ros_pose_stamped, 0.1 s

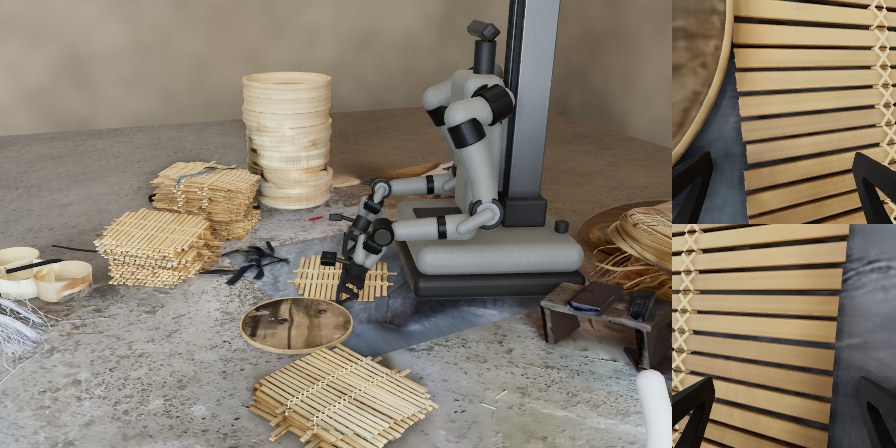R 408 -158 27, 49 26 -83, -1 -95 -31, 89. L 439 125 27, 42 -37 -83, -20 -93 31, 88. Base. Camera 559 1963 908, -5 -94 -34, -100 6 0
right_pose: {position: {x: 0.4081, y: -0.1580, z: 0.0268}, orientation: {x: -0.955, y: 0.043, z: -0.252, w: 0.149}}
right_gripper: {position: 0.0888}
left_pose: {position: {x: 0.4389, y: 0.1247, z: 0.0269}, orientation: {x: 0.954, y: -0.063, z: 0.230, w: 0.180}}
left_gripper: {position: 0.0885}
base: {forward: 0.0000, left: 0.0000, turn_left: 0.000}

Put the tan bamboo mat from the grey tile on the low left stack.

right_pose: {position: {x: 0.4091, y: -0.1569, z: 0.0270}, orientation: {x: -0.955, y: 0.042, z: -0.252, w: 0.149}}
right_gripper: {position: 0.0893}
left_pose: {position: {x: 0.4387, y: 0.1236, z: 0.0268}, orientation: {x: 0.954, y: -0.063, z: 0.230, w: 0.181}}
left_gripper: {position: 0.0891}
